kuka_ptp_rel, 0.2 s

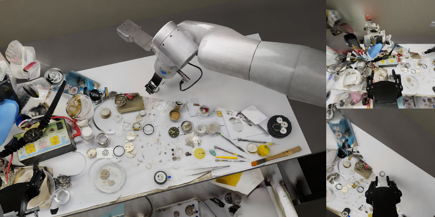R joints 76 9 -92 -46 115 58 -31, 582 -69 42, 23 8 -97, 35 -94 0, 33. L joints 10 39 -10 -124 -50 58 12, 460 311 159, 81 -10 -58, -14 -99 -2, 70. Camera 194 105 847, 36 -18 -92, -45 -90 0

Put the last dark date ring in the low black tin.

R: PTP_REL {A1 -0.08, A2 -0.53, A3 -0.42, A4 1.02, A5 -0.60, A6 -0.12, A7 1.13}
R: GRIP(33.7)
